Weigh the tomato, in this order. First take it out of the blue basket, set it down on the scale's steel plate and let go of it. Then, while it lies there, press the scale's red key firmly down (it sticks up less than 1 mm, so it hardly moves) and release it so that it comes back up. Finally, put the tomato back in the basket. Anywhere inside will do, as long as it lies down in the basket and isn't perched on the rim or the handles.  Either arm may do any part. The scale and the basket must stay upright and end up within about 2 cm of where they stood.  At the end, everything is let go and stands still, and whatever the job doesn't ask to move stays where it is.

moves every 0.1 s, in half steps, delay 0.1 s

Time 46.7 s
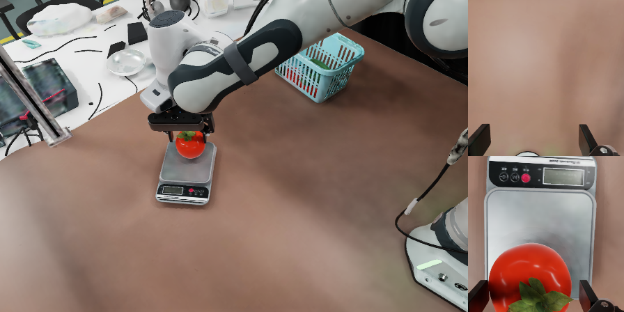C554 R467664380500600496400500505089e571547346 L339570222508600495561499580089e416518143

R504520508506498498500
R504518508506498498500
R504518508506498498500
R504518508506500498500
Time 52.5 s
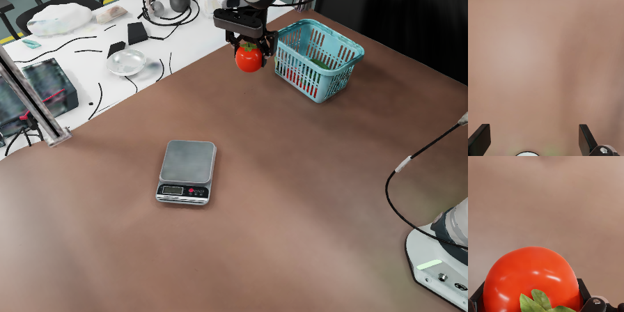C554 R513632430500600501413500550080e594532346 L339570222508600495561499580089e416518143

R575478528494518502490
R573476530494518502490
R571476531494520502490
R568474533494518502490
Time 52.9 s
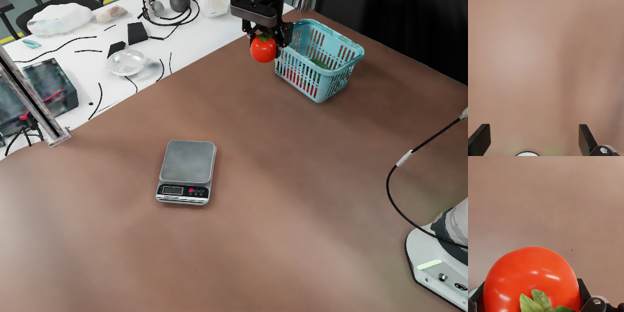C554 R524631438501600501418500558080e597531347 L339570222508600495561499580089e416518143

R566474535494518504490
R564476537494520504490
R562478539494520504490
R562480541494518504490
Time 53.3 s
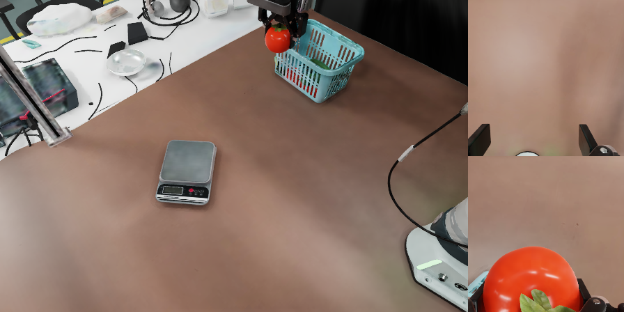C554 R535628447501600502424500565080e600531349 L339570222508600495561499580089e416518143

R558484543494518504490
R556488545492518504490
R554494547492520504490
R554496549492520504490
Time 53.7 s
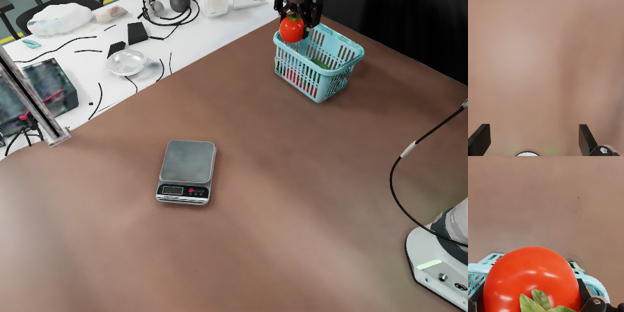C554 R544626454501600502430500571080e602531350 L339570222508600495561499580089e416518143

R554500551494520504490
R552500553494520504490
R550508550494520504490
R548516550494520506490
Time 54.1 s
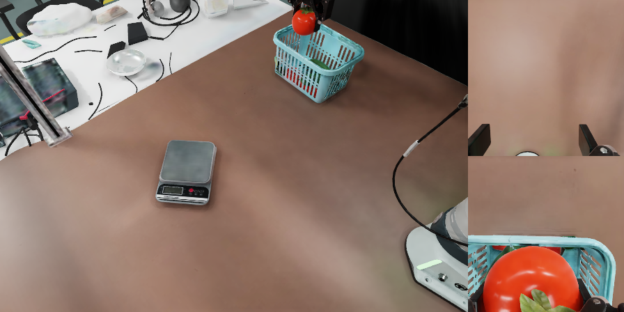C554 R556626465502600502437500578080e604534355 L339570222508600495561499580089e416518143

R544534546494522506490
R538548542494522506490
R528564533494520506490
R517576527496518506490
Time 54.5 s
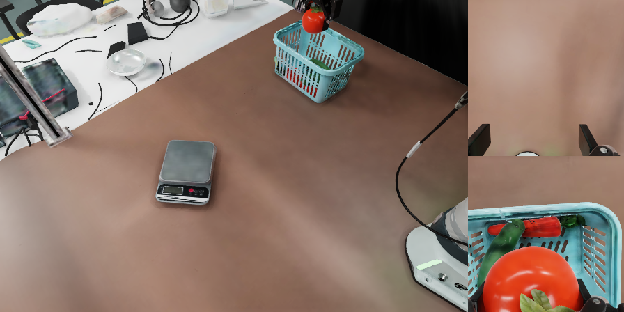C554 R565631472502600501445501583080e605538360 L339570222508600495561499580089e416518143

R505584520498514506490
R497588514498510506490
R492588508498508506490
R490590502498506506490
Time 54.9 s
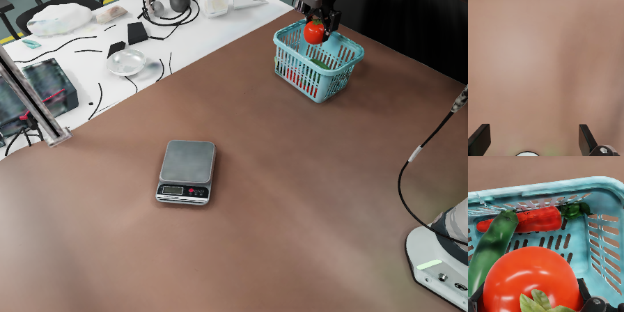C554 R568643475502600499449502586080e604543365 L339570222508600495561499580089e416518143

R490590498498506506490
R492590496500504506490
R494590494500504506490
R494584490500504506490
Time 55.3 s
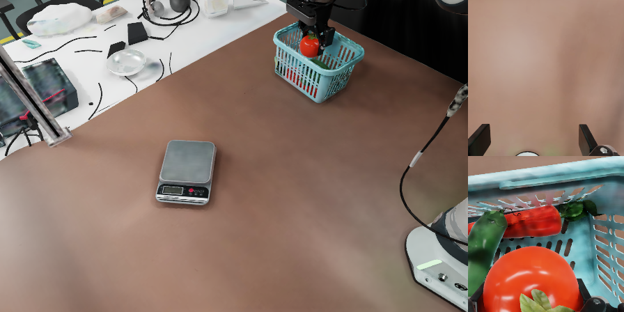C554 R567657477502600499449502586080e603548369 L339570222508600495561499580089e416518143

R496562490498504506490
R496550490498504506490
R496540490500504506490
R496536492500504506490
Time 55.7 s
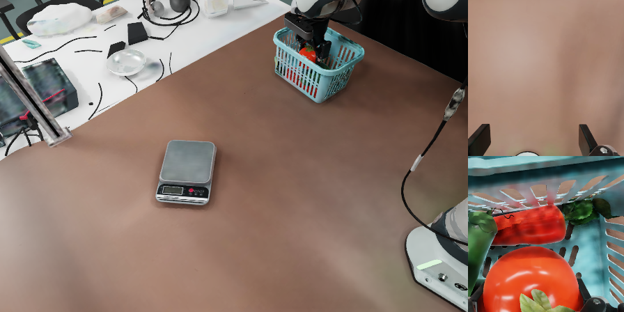C554 R567668476502600499449502586080e602553372 L339570222508600495561499580089e416518143

R496526490500504506490
R497524488498504506490
R497522488498504504490
R497522488498504504490
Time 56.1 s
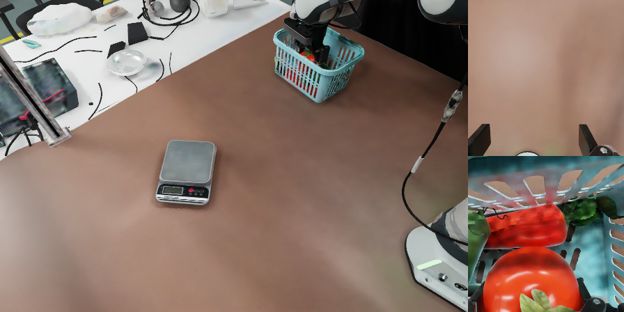C554 R567671477502600499449501586080e602554373 L339570222508600495561499580089e416518143

R497526488498504504490
R497532488498504504490
R497538488498504504490
R497540488498504504490
R497540488498504504490
R497538488498504504490
R497538488498504504490
R499538488498504504490
R501536488498504504490
R501536488498504504490
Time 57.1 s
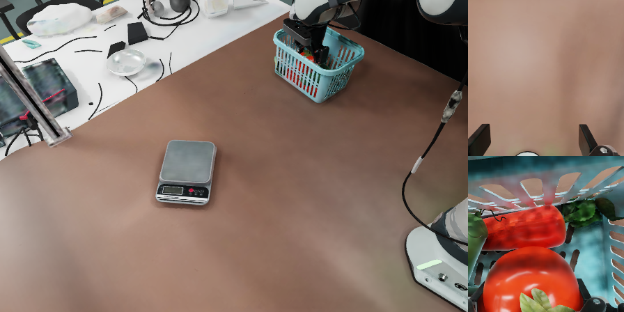C554 R567672477502600500450501586080e601554373 L339570222508600495561499580089e416518143

R501536488498504504490
R501536488498504504490
R500520492498504504490
R500504496498504504490
R500506496498504504514
R500506496498504504509
R500506496498504504509
R500504496498504504500
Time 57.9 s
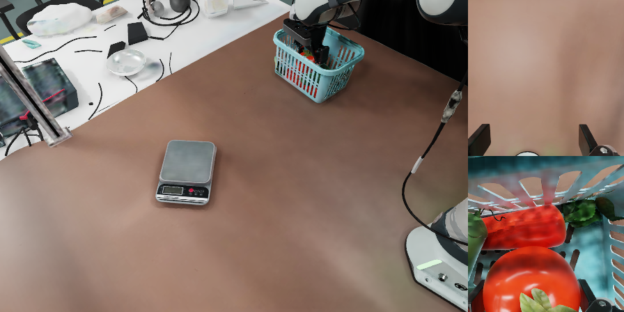C554 R567672477502600500450501586088e601555373 L339570222508600495561499580089e416518143

R498504496
R496502496
R494500496
R494500494
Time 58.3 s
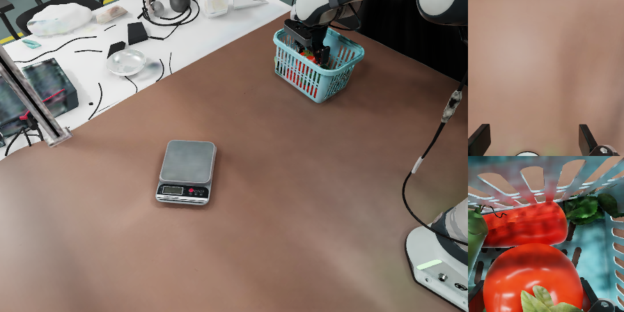C554 R568673477502600499450501587089e602555373 L339570222508600495561499580089e416518143

R492500494
R494500496
R494500496
R497484488
R499466482
R499442482
R499420482
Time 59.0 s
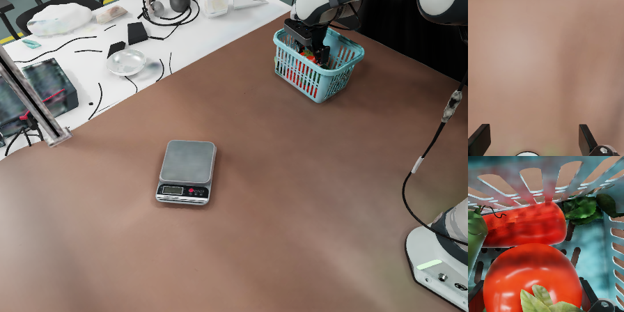C554 R567672477501600499450501587089e602555373 L339570222508600495561499580089e416518143

R499408480
R497404480496502504500
R497404482494502504500
R497408484494500502500
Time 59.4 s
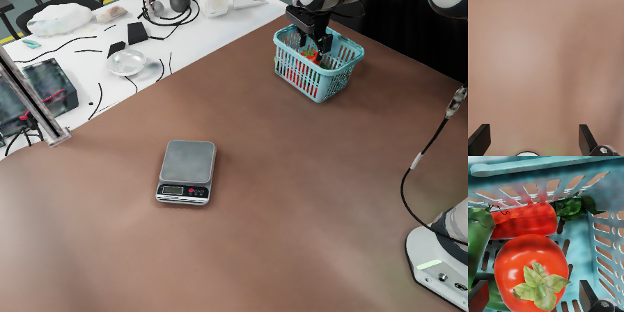C554 R567660478501600501451499587089e603550370 L339570222508600495561499580089e416518143

R497410484494500502500
R497412482494500502500
R497412482494500502500
R497410480494500504500
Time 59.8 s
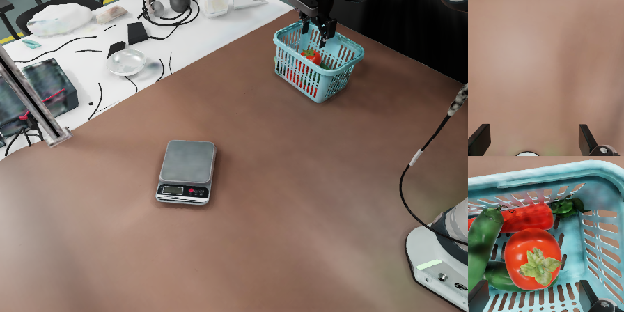C554 R567649479501600501451499587089e603547368 L339570222508600495561499580089e416518143

R497414480494500504500
R495418480494500504500
R497442480
R495466482
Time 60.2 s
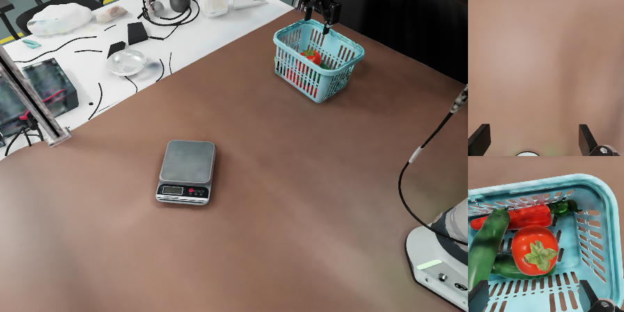C554 R567638479501600501451500587089e604544366 L339570222508600495561499580089e416518143

R497484482
R497494482
R497494482
R497494482
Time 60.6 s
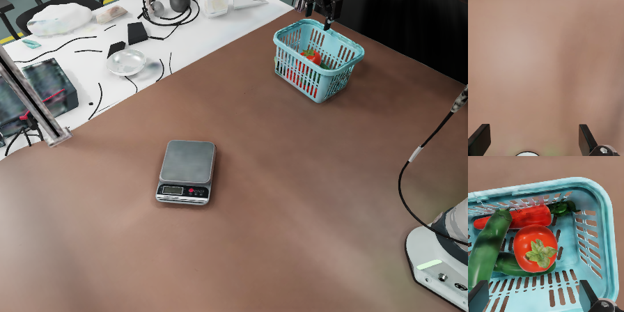C554 R567634479501600501451500587089e604543365 L339570222508600495561499580089e416518143

R497494482
R497494486
R499494486
R499494488
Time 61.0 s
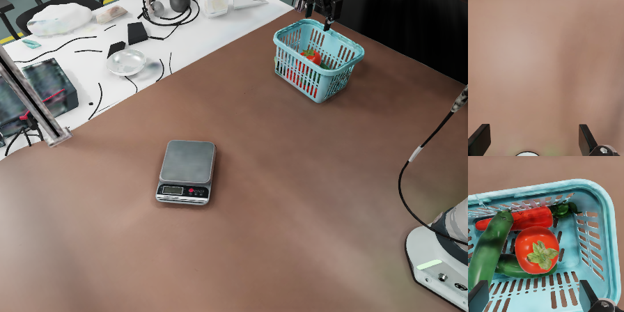C554 R567634478500600500451500587089e605543365 L339570222508600495561499580089e416518143

R499494488
R499494488
R497494488
R497494488
R498492490
R500492490
R500492492
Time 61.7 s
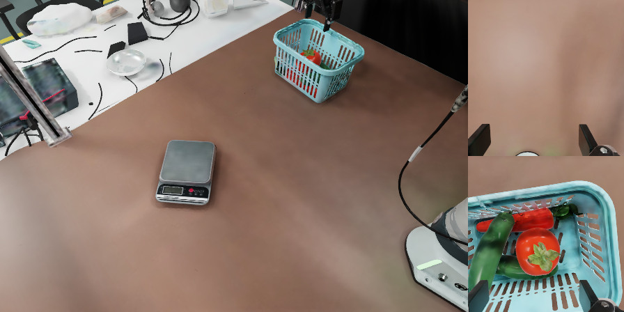C554 R567634477500600499451501587089e605543365 L339570222508600495561499580089e416518143

R500492492
R498492492
R498492492
R498492492
R500492492
R500492492
R500492492
R500494494
R500496494
R500496494
R500496494
R500496494
R500496494
R500496494
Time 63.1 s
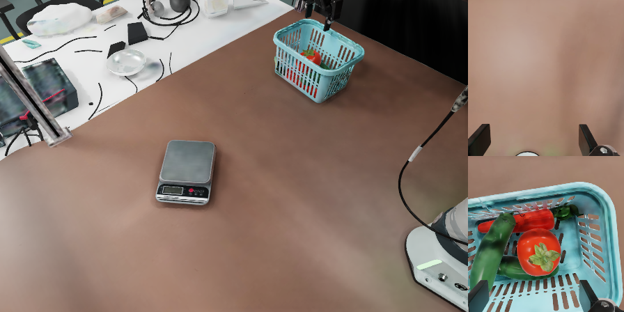C554 R567634477500600499451501587089e605543365 L339570222508600495561499580089e416518143

R500496496
R500498496
hold
hold
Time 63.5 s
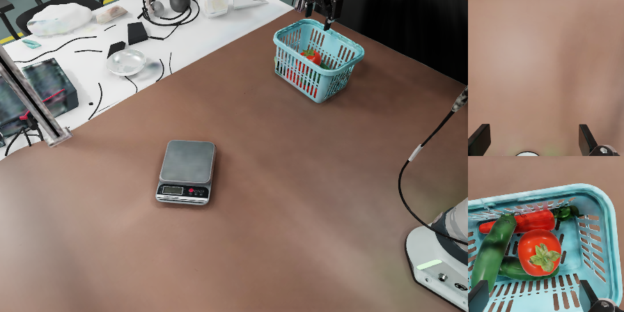C554 R567633477499600498451501587089e605542365 L339570222508600495561499580089e416518143

hold
hold
hold
hold
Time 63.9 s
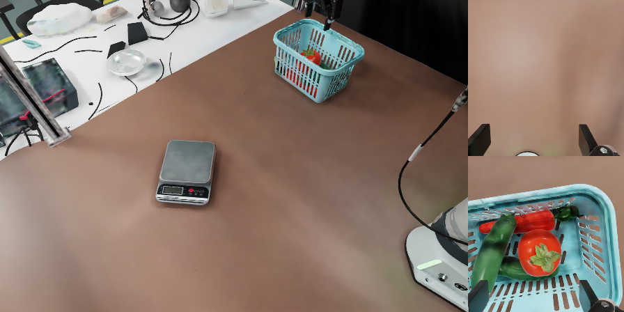C554 R567633477499600498451501587089e605542365 L339570222508600495561499580089e416518143

done
